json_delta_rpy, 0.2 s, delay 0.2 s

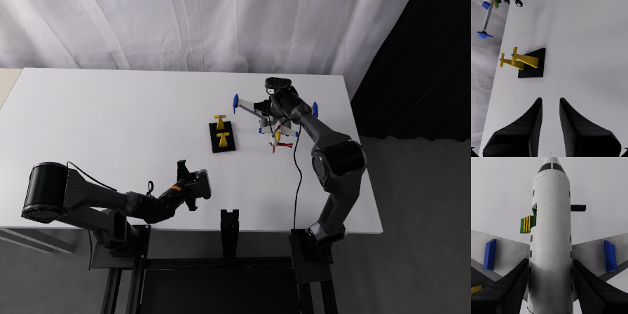R 428 -180 165, 49 -4 -87, -9 -100 0, 52. L 186 82 116, 72 -33 -60, -68 -21 -70, 20. Camera -191 -29 918, 49 -1 -87, 2 -100 2

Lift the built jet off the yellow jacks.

{"right": {"position": {"x": 0.5, "y": 0.7, "z": -18.2}, "grip": 0.12}, "left": {"grip": 0.21}}
